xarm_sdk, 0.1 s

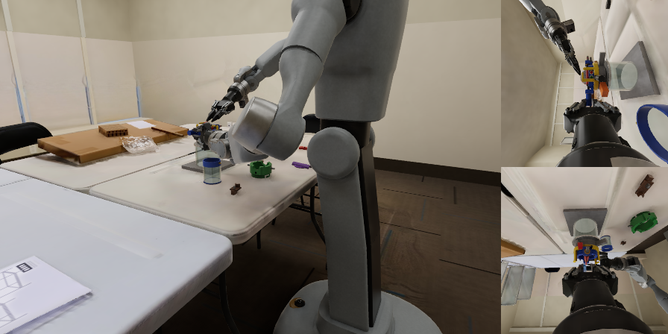R 518 -20 184, 4 88 -47, -100 5 1, 23. L 518 82 153, 90 -43 -1, -1 0 -100, 18. Camera -246 975 371, 49 -82 -29, -86 -51 0
right.set_servo_cartesian([517.9, -20.1, 184.1, 178.9, 61.7, -94.1])
right.set_gripper_position(190)
left.set_servo_cartesian([517.9, 81.8, 152.6, -90.6, -0.2, -115.2])
left.set_gripper_position(149)

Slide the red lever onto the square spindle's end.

right.set_servo_cartesian([518.5, -26.6, 187.2, 179.3, 61.6, -93.9])
right.set_gripper_position(204)
left.set_servo_cartesian([516.9, 80.3, 153.1, -90.5, -0.5, -115.4])
left.set_gripper_position(0)
